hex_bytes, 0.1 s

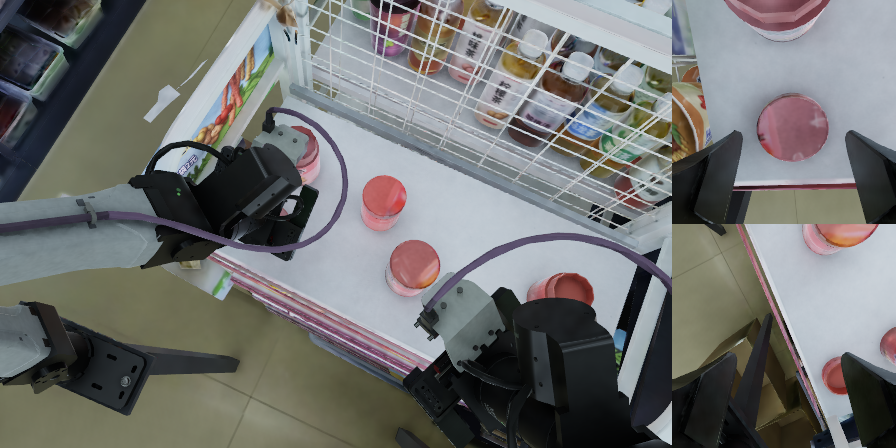R 143 581 5, -33 85 42, 75 -3 67, 86. L -100 688 211, 25 85 46, 88 0 -47, 87. Camera 732, 0 96 28, 100 0 0

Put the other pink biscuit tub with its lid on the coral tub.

8008008008008008000007CB7F38368057E6805000
